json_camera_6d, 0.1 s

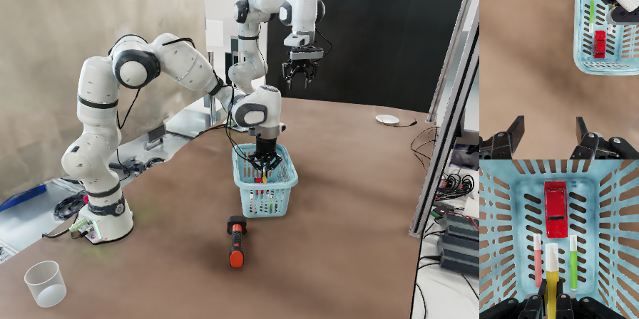R 96 61 1312, -1 87 50, 100 -2 7, 14. L 243 -301 1387, 0 86 50, -100 4 -7, 63. Camera 857, 0 -86 -50
{"right": {"position": [0.096, 0.061, 1.312], "rotation": [-0.072, -0.499, 0.864, 0.997, -0.024, 0.070], "gripper": 0.014}, "left": {"position": [0.243, -0.301, 1.387], "rotation": [0.084, 0.502, -0.861, -0.996, 0.043, -0.072], "gripper": 0.063}}

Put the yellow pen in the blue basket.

{"right": {"position": [0.095, 0.107, 1.328], "rotation": [-0.072, -0.500, 0.863, 0.997, -0.039, 0.060], "gripper": 0.000}, "left": {"position": [0.243, -0.302, 1.387], "rotation": [0.084, 0.503, -0.860, -0.996, 0.044, -0.072], "gripper": 0.062}}
